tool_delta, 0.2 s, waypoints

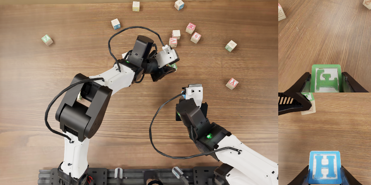R 160 807 249, -2 63 77, 100 -1 4, 29. L 113 827 383, 79 57 23, 30 -3 -95, 30. Camera 895, -1 95 32, 100 1 0

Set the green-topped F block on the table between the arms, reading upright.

R500500500500500500471 L514527497492504509470
